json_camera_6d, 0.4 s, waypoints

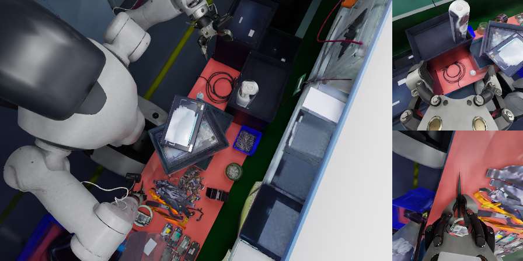R -282 318 1033, 2 -3 100, 100 6 -2, 8. L 96 -327 839, 54 75 39, -77 62 -13, 121. Camera 1098, 0 -23 -97
{"right": {"position": [-0.282, 0.318, 1.033], "rotation": [0.062, -0.998, -0.030, 0.998, 0.063, -0.017], "gripper": 0.008}, "left": {"position": [0.096, -0.327, 0.839], "rotation": [0.346, 0.231, -0.909, -0.769, 0.625, -0.134], "gripper": 0.121}}

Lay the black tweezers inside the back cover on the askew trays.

{"right": {"position": [-0.281, 0.310, 0.996], "rotation": [0.060, -0.998, -0.027, 0.998, 0.060, -0.018], "gripper": 0.000}, "left": {"position": [0.096, -0.327, 0.839], "rotation": [0.346, 0.231, -0.909, -0.769, 0.625, -0.134], "gripper": 0.121}}
